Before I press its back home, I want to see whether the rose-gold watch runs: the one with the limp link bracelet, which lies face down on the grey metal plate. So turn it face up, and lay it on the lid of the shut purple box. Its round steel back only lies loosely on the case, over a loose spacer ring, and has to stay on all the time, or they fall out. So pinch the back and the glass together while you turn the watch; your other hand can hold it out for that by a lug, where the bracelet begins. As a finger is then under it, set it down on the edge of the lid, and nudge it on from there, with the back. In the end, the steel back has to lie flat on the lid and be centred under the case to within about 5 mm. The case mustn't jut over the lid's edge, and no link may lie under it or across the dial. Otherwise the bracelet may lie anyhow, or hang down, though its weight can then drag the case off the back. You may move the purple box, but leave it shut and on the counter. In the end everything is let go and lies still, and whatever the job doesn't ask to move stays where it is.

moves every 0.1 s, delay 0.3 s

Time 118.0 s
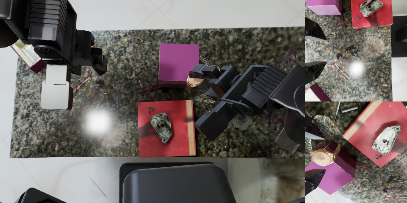C578 R520695303468590529435457563061e616613253 L453669303500600500400500503043e391599256

R495503506489502488500
R496503505492502491500
R497503505494502493500
R498502503495502495500
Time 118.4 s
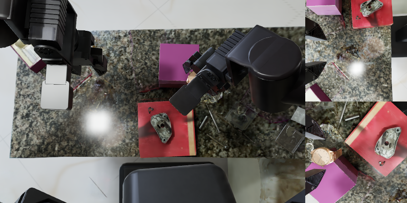C578 R519696305490599510431486571061e600604267 L453669303500600500400500503043e391599256

R498501502497501497500
hold
hold
hold
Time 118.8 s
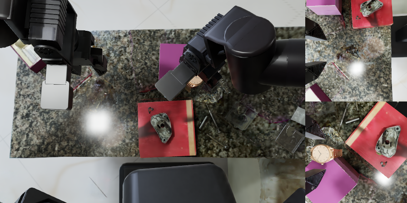C578 R518697306500600501433499574061e591603273 L453669303500600500400500503043e391599256

hold
R500501500
R500502500
R500503500
R500503500
R500503500
